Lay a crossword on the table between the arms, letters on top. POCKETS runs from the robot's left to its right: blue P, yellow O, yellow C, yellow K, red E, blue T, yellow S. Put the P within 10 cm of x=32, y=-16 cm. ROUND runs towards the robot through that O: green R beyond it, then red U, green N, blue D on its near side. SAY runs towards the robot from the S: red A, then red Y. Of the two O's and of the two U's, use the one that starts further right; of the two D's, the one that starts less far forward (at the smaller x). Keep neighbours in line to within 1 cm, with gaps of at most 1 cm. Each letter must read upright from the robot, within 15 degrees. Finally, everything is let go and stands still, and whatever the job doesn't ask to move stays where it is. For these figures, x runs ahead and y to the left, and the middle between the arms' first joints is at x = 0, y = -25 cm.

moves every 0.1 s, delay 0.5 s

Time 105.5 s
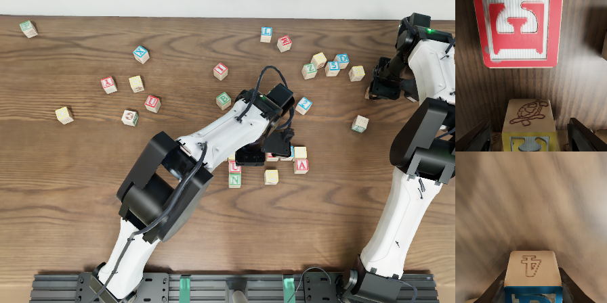C571 R605695363503599511472512405031 L516693316498600501501501400054

R499417513514494498490 L500419516513492491500
R500427518516494498490 L503437518512493492500
R492436508512489498490 L492452520510490494500
R483447495506484499490 L478463518506486497500
R480453492504483500490 L474465519505485497500
R474461489505481500490 L472466522507485496500
R470470483505480500490 L472469521507485496500
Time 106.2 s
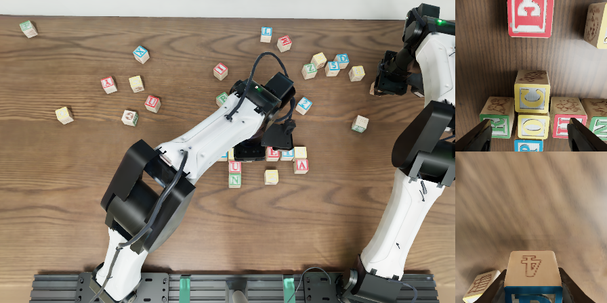C571 R605681364504599516474517405031 L516677319504600508507508401054

R466480476502480500490 L469474519506485497500
R463485475501479501490 L466482517505485498500
R462488475502478501490 L464487515504484499500
R465488477503479501490 L465490513503485499500
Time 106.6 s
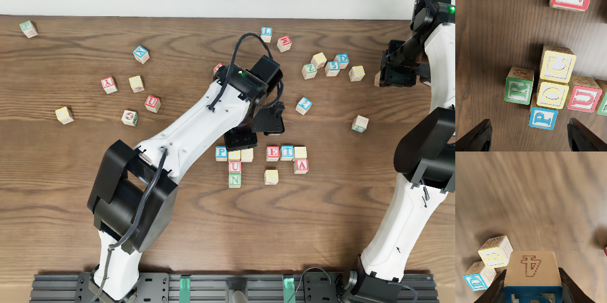C571 R601673360503599516487517402030 L507674323501600508521508403054

R465487477503479501490 L468484519506485498500
R465487477503479501490 L469477523508485497500
R466488477503480501490 L471474525509485497500
R465488476503480502490 L469480524507485498500
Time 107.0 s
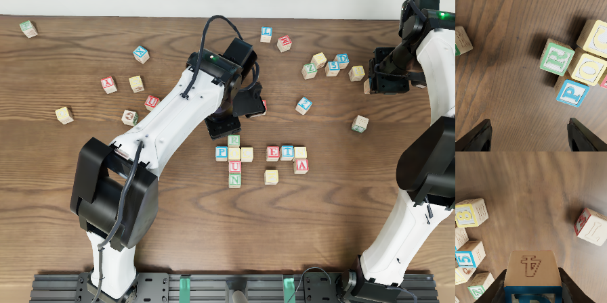C571 R590671351501599515506515401030 L496672329501600509538508408054

R465489476503480502490 L468487523505485499500
R465489477503480502490 L469493522503485500500
R464490476504479502490 L467495523503484500500
R463491475504479502490 L467495523502484500500
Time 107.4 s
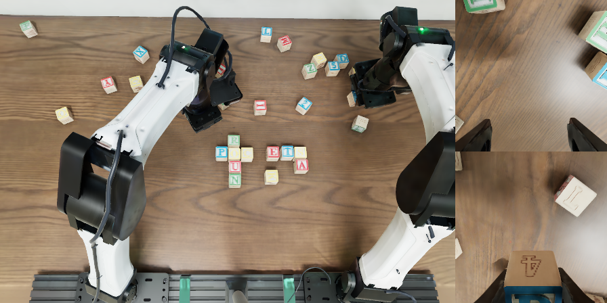C571 R579671343499599514525513404030 L485673334500600509553508416054

R465491476503480503490 L468493521503485499500
R465491477503480503490 L468490522504485499500
R465492476503480503490 L469490522504485498500
R465493476503481503490 L471491522504485498500
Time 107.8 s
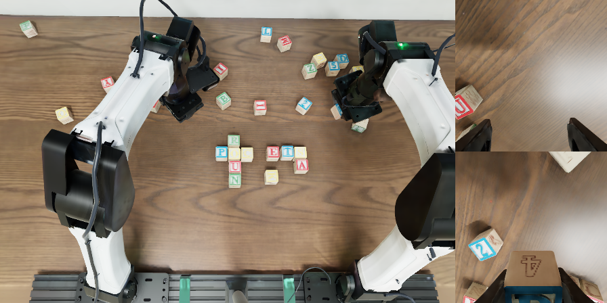C571 R569671335496599513543513411030 L474673340499599511567509426054

R465492475503480503490 L469492521503485498500
R464493475503480503490 L467492521503484499500
R466493476503481503490 L469491521504485499500
R465493475503481504490 L468491521504485499500
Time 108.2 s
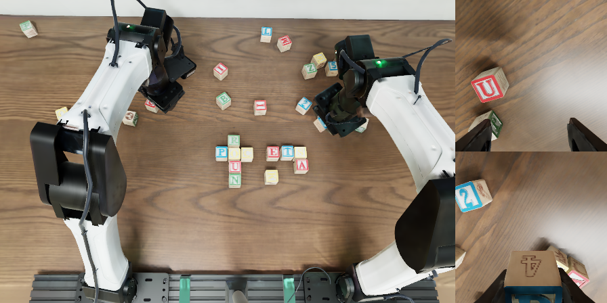C571 R558671326494599512560513421030 L462673346498599512579509439054

R465494474503481504490 L468491521504485499500
R466494475503481504490 L469491521504485499500
R465494475503481504490 L468492521504484499500
R465494474503481504490 L467492521504484498500
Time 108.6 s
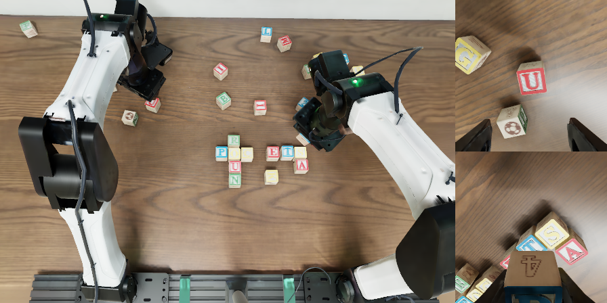C571 R547671318492599511574514434030 L450673352496599512589509454054

R466494474502482504490 L468493520504485498500
R466494474502482504490 L467496520505484499500
R466494474502481505490 L468499520506484500500
R467495474502482505490 L470500518505485500500
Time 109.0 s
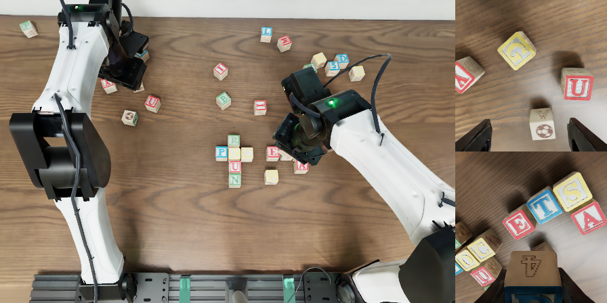C571 R536671310489599511585515450030 L439673358495599513595509470054

R467497474502481505490 L478501517505488500500
R467500473502481505490 L486501516506490500500
R469501474502482504490 L492500514506493500500
R478508480500485503490 L496504509503496500500
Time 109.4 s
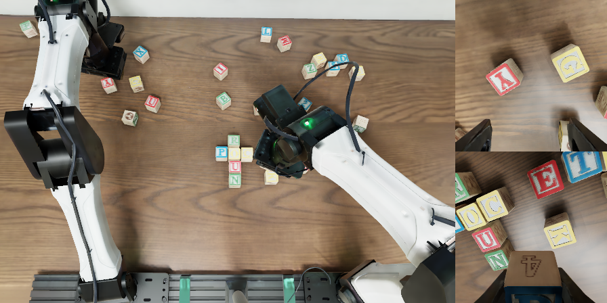C571 R525672302486599509593516468030 L428674363494599515599508487054

R487512487499489502490 L498509502499497499500
R494516491498492500490 L498513499498498499500
R495517491497493500490 L499511499498499499500
R495516492497493500490 L499508498
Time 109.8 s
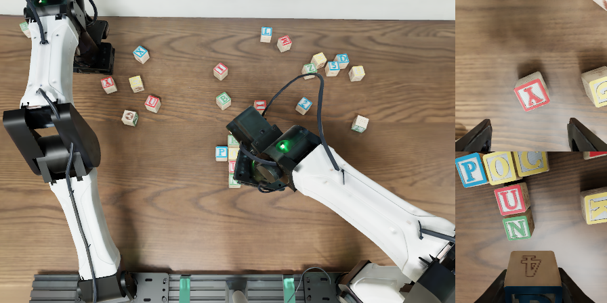C571 R514673294483598509597519487030 L422676368492598519600508499054

R496513493497494500490 L499509497498500499500
R496510493497495500490 L500509497
R497509494498496500490 L500505498499486497500
R498510495499496500490 L501504499500473494500
